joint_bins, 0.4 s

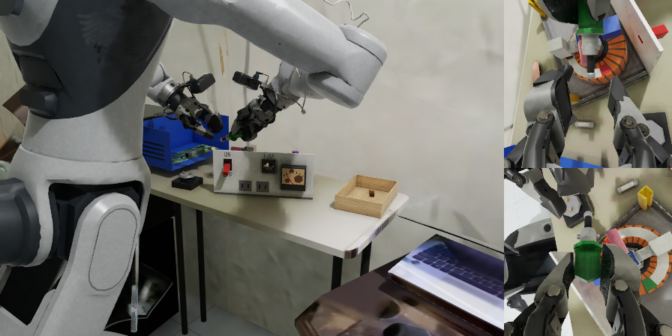R joints -32 -46 20 -94 -7 -31 53, 361 -33 158, -13 73 -67, 91 -18 -38, 25. L joints 3 -39 32 -112 49 1 0, 350 40 151, 29 -76 -58, -94 -12 -31, 31. Camera -517 -756 445, 75 58 -32, 61 -79 0

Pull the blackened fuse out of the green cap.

128 128 128 128 128 128 128 0 130 120 127 134 127 129 126 64
